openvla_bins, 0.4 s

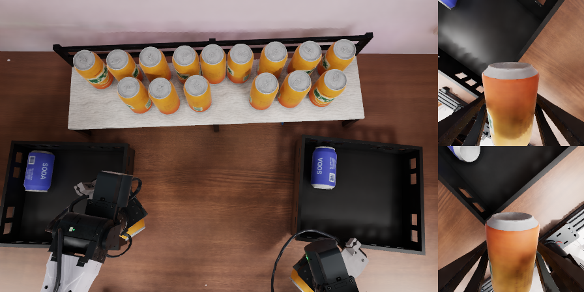R 230 281 667, 13 7 99, 70 70 -14, 66. L -234 159 689, -17 8 98, 81 -56 18, 66. Camera 849, -1 -19 -98

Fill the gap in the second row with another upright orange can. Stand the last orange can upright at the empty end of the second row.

100 139 147 130 127 152 68 161 131 146 134 133 102 66
